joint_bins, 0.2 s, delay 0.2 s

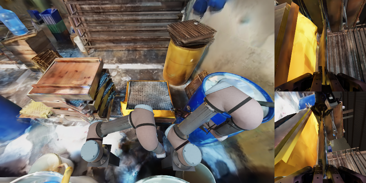R joints 31 -61 137 -94 -28 -62, 426 -325 765, 54 83 -15, 25 1 97, 8. L joints 5 -30 101 68 20 -226, 415 3 768, 91 34 -23, 24 1 97, 8. Camera -109 -3 1724, 62 4 -78, 4 -100 -2

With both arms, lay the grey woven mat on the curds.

128 129 128 127 128 128 2 128 128 128 128 128 128 0
